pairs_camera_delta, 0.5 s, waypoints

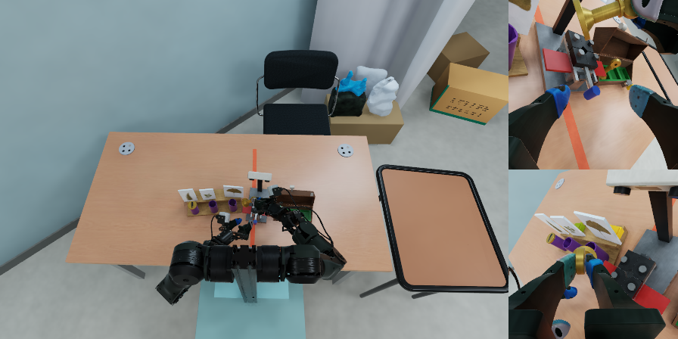R 4 128 1224, -70 -31 64, 70 -13 70, 8. L -38 220 1242, 65 -44 62, 70 2 -71, 63. Camera 1311, -1 -50 -87

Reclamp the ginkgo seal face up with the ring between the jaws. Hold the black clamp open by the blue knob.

R: position x=-3 y=+1 z=-3 rotation rx=-0.8 ry=-7.7 rz=+11.3 grip=-8 | L: position x=-22 y=-32 z=-15 rotation rx=-17.0 ry=+10.3 rz=-8.7 grip=+1
